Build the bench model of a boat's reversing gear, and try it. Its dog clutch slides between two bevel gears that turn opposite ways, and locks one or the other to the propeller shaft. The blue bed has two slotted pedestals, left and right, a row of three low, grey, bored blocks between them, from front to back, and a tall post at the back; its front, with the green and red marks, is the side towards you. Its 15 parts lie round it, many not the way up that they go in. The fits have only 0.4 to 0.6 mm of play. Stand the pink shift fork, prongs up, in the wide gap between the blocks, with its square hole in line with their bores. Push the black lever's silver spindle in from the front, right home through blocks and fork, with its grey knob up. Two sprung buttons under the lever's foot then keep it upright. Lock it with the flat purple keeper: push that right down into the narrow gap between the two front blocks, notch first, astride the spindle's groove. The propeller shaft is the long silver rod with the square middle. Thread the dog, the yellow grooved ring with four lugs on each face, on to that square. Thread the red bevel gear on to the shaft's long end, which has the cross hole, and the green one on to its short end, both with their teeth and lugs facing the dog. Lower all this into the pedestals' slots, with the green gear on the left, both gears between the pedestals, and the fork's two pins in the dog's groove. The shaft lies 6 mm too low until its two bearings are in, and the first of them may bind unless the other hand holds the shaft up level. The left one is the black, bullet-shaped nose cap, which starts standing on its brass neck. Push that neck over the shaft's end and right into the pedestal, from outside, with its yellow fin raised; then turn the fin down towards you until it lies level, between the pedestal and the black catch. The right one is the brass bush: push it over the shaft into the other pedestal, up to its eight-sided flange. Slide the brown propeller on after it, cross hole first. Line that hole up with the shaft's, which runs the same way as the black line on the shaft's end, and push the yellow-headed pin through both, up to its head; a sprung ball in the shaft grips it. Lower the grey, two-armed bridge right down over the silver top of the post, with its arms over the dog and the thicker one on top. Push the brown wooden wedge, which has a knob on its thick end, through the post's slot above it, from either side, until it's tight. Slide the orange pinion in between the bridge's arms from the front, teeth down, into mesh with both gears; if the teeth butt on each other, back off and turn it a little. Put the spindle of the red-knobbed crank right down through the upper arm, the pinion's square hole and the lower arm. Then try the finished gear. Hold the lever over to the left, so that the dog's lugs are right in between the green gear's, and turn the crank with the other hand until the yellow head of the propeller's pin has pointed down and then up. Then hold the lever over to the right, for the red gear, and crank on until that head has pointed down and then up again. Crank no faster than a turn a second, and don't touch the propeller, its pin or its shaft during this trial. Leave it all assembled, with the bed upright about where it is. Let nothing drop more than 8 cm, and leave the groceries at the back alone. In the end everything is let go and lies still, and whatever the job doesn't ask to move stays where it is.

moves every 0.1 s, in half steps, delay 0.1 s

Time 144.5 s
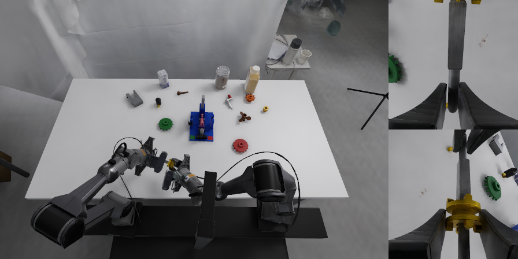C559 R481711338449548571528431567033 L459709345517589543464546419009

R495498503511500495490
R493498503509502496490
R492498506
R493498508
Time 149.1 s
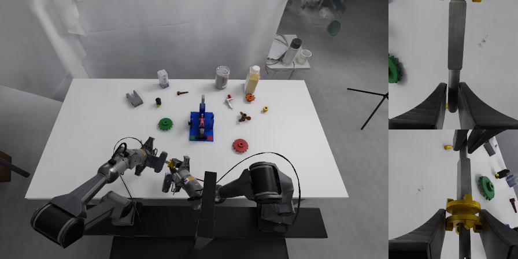C559 R482711338451545575527426562033 L460709345517589543464546419009

hold
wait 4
R501498502
R501500502496500502490
R499500503491500504490
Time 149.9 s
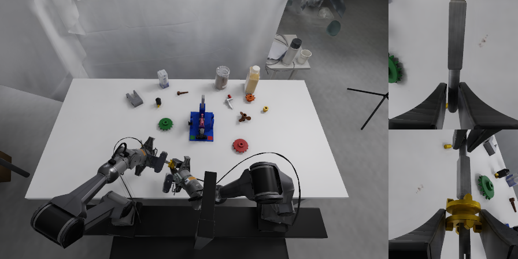C559 R483711338451545575527426562033 L460709345517589543464546419009

R497502499487498506490
R496504500485498507490
R496506500485498507490
R496504500485498505490
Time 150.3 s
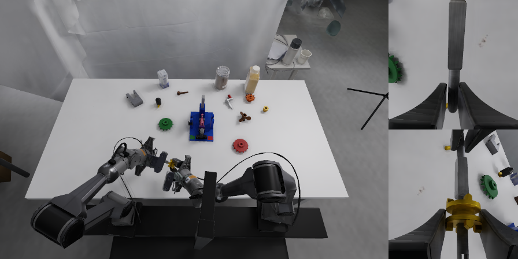C559 R482711338449547572530431566033 L460709345517589543464546419009

R496504500483496506490
R496504500483496506490
R496504500484496508490
R496504500485498507490
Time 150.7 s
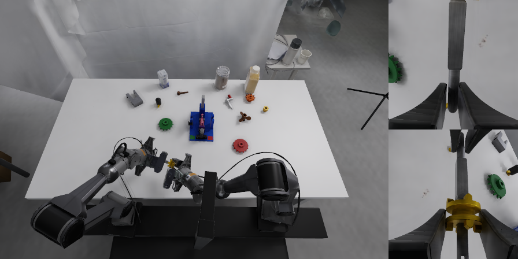C559 R482711338447551568532438572033 L460709345517589543464546419009

R495504498485498507490
R493502499489498505490
R491502500490496502490
R490502502494496501490
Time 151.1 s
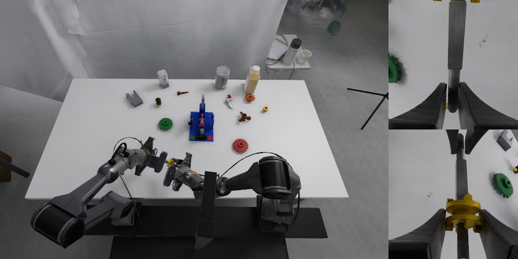C559 R481711338445553564534444575033 L460709345517589543464546419009

R490502502
R490500502
R489498501
R489500501
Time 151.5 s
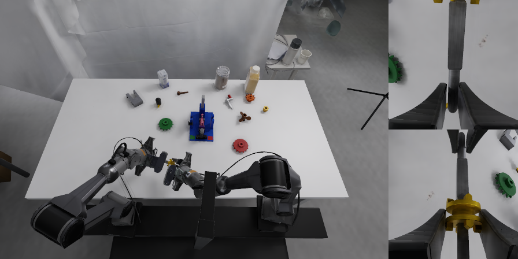C559 R481712338445555563533445577033 L460709345517589543464546419009

R491500500
R491500500
R494502501
R496502500
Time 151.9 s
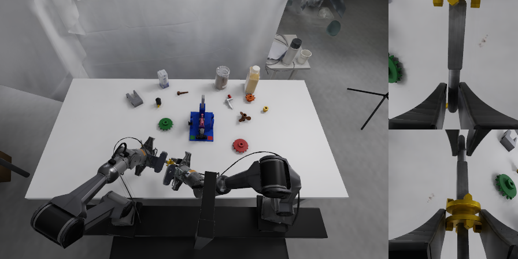C559 R481711338444554563533446577033 L460709345517589543464546419009

hold
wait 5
R498502501
R495502503
R491502504
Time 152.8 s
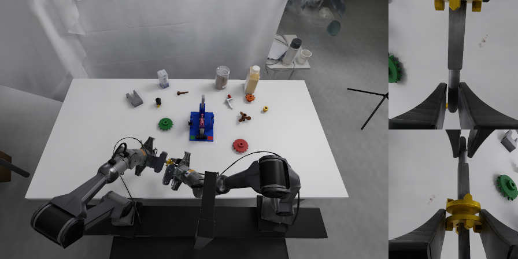C559 R480712338444555562533446577033 L460709345517589543464546419009

R489500505
R492500502
R494500501
R500500500 L504500498
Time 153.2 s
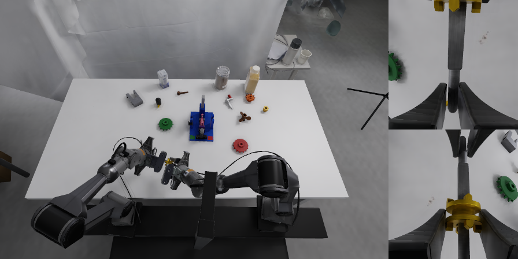C559 R479712339444554563533445577033 L459709345516589543464546419009

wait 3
R505496496501500502490
R509494491
R513492490503498501490
R517492490
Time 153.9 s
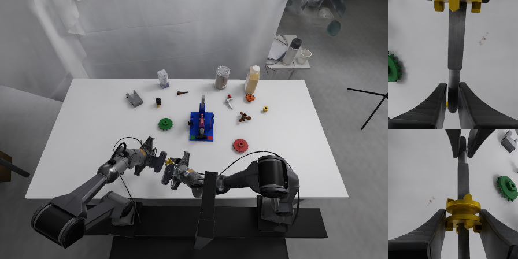C559 R479712338444554563533446577033 L459709345517589543464546419009

R520494491
R516494492 L496500502
R510496498 L495500503
R506500499500502500490 L495500503
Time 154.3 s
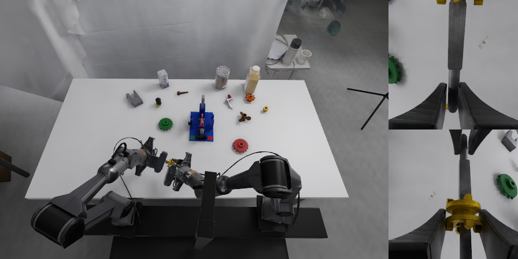C559 R481712337444554562532445577033 L460709345518589542465546418009

R506500499 L495500503
R506500499 L496500502
R506500499
R506500499
